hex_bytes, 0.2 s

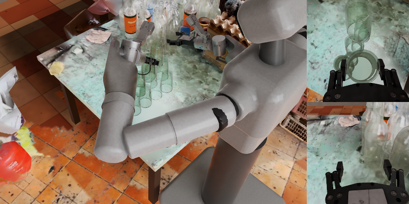R 117 980 1247, -76 28 59, 62 2 79, 70. L -8 843 924, 24 71 67, 94 -1 -34, 53. Camera 1176, 1 76 64, 100 -2 0

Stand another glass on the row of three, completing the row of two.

800800800800800800000861774887800800800646
